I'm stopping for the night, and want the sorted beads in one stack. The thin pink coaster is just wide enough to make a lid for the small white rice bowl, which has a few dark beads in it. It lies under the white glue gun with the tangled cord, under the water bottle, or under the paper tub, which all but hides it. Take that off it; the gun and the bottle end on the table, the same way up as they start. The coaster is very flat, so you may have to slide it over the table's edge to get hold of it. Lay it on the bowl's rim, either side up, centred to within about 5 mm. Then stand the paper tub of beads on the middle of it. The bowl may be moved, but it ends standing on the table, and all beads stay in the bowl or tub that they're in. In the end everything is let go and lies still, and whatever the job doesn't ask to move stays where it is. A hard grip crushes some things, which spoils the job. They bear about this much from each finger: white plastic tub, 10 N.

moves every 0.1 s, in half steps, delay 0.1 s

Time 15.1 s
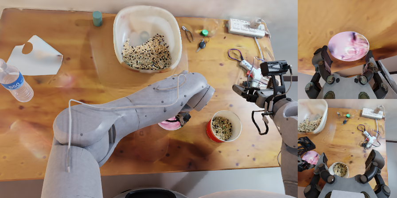C568 R609666332486561578598500518121e626657210 L551706311499600502583502444104e486621272

R515544449482482505480 L500502498500502500517
R532566425474478505460 L500500500500500500512
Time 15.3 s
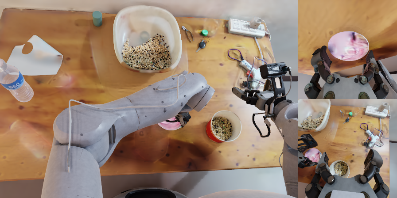C568 R609670327478565573597505525103e628657208 L551706311499600501583502444119e486622272

R534574414470472509467 Le502484510
R538576414470472507460 L498470500e489468517
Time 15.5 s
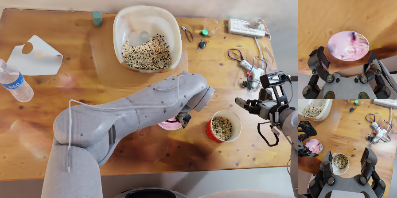C568 R611677318467571562593512535076e633655204 L551707310499600501583501444120e486620272

R538570424472476505471e570470471 L490442503
R529556439478482503470e567470481 L462436502506494498500
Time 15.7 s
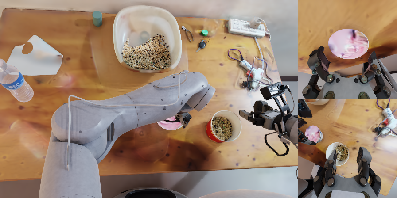C568 R613684311459575552589519542052e639652201 L550701310498600501583502444120e483618274

R528544451482484501482 L430444499508488494500
R513522475490492502491 L406454495510484493500
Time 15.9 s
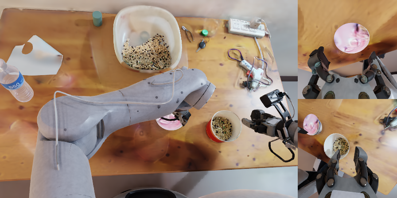C568 R616688305455578544586523547036e643650200 L543696311499600504585503448120e474615273

R510508495 L400460493512482493500e383464468
Re532482498 L398462491512484493500e388462456
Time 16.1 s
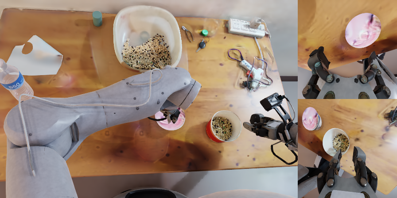C568 R616689305456579543586523546035e646649200 L533691310502600509589503454120e463612269

Re538480496 L394462491510484493500
R502504494 L396462491510482493500
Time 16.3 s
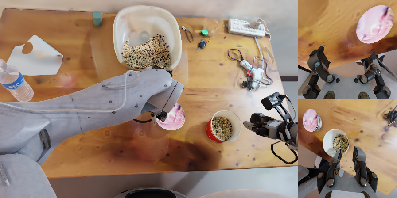C568 R617689305456579543586523546035e648648200 L522687310503599514591503459120e452609264

R500504496 L396464489510482493500
L410468490510484493500
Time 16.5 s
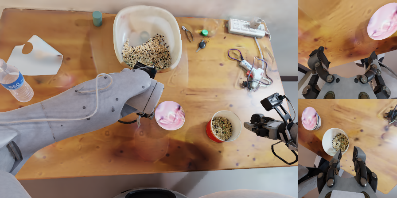C568 R617689305456579543586523546035e649647200 L511684309505598519594502465120e442606257

Re524484499 L420472490508486492500
Re528484499 L440478489506490494500
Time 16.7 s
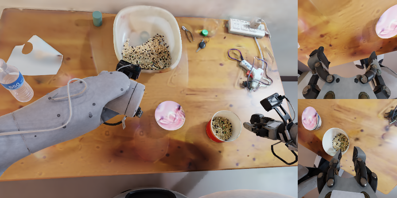C568 R617689305456578544586523546035e650647199 L502681309506597523595501470120e436603250

L452482492504490496500
L480492493
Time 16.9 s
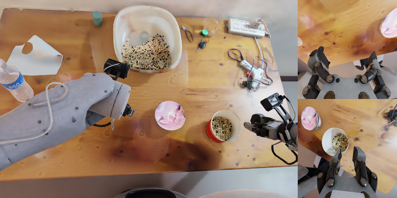C568 R617690305456579543586522546035e651646199 L497679308506597525596501473120e433601245

L496498496
L506500496
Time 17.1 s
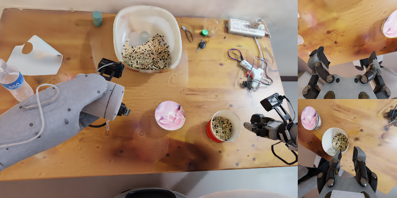C568 R617690305456579543586523546035e651646199 L495679308506597525597501474120e432601244

L506500496
L504500496
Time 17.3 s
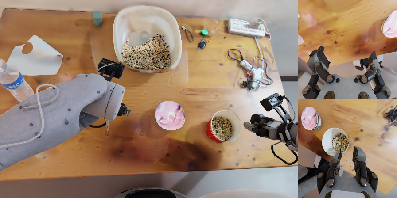C568 R617690305456579543586523546035e652646199 L495679308506597525597501474120e432601244

L506500496
L504500498
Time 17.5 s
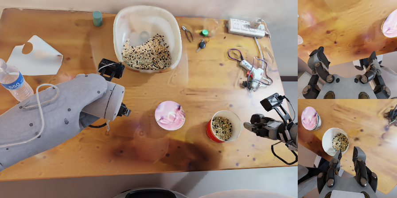C568 R617690305456579543586523546035e652645199 L496679308506597525597500474120e432601244

hold
hold
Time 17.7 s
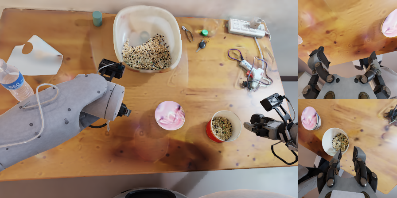C568 R617690305456579543586523546035e652645199 L496679308506597525597500474120e432601244

R492522510
R481546519
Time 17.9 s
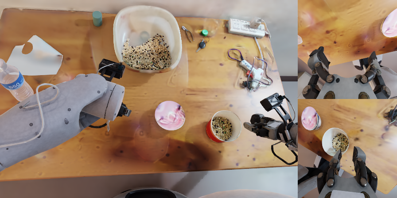C568 R617691305456579543586522546035e651646200 L496679308507597525597500474120e432601244

R477548523500500500493
R475540523502498500493
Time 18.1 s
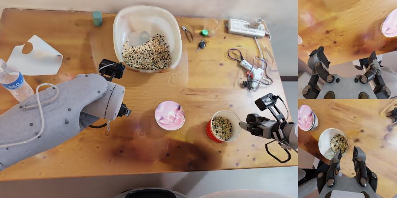C568 R615697307457579543586522546032e650647202 L496679308507597525597500474120e432601244

R477534521502498500490
R477534519500500500493
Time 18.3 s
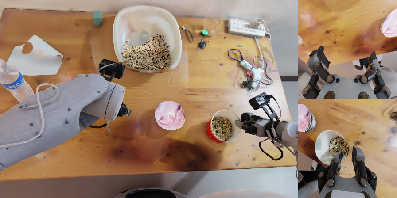C568 R612701309456579543586522547026e649649204 L496679308507597525597500474120e432601244

R485518513
R494504506
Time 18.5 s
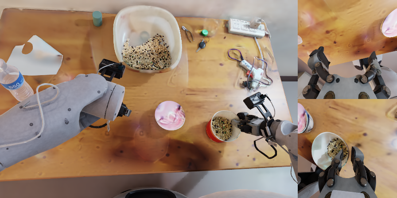C568 R611703310456579543586522547022e648649205 L496679308507597525597500474120e432601244

R500498504500500500484
R500498504500500500484
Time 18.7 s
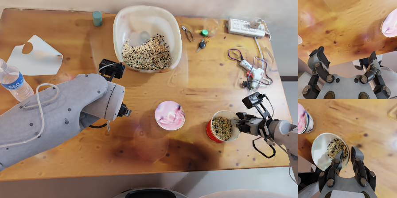C568 R611703311456579543586522547015e647649206 L496679308507597525597500474120e432601244

R500498502502500500491
hold
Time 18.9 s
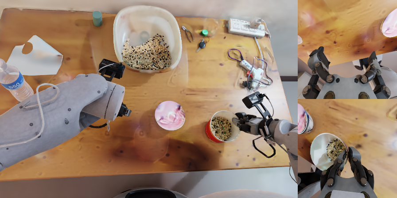C568 R611703311456579543586522546005e647650206 L496679308507597525597500474120e432601244

hold
hold
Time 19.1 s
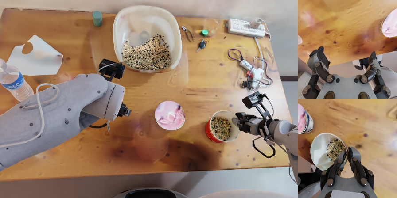C568 R611703311456579543586522547005e647650205 L496679308507597525597500474120e432601244

R500498502500500500507
hold
hold
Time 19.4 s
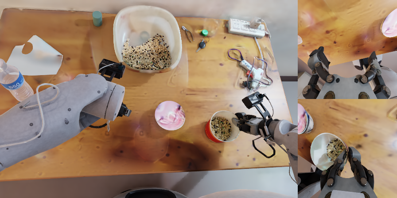C568 R611703311456579543586522547005e647650205 L496679308507597525597500474120e432601244

hold
R500472502
R500444502
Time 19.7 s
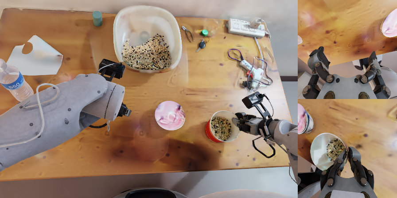C568 R610702310456579543586522546005e648649206 L496679308507597525597500474120e432601244

R492422506
R484418507
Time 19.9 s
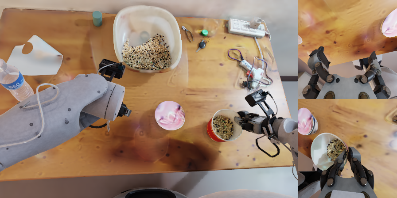C568 R610694311456579543586523546005e648649206 L496679308507597525597500474120e432601244

R445440515502494500500
R415464522502490500500
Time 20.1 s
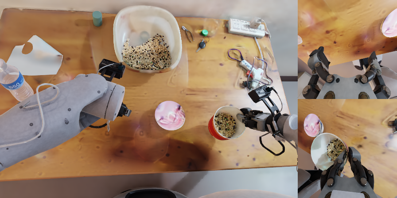C568 R606687312456579543586522547005e648650209 L496679308507597525597500474120e432601244

R393484521502488502500e491508558
R389492523502488502500e489506562
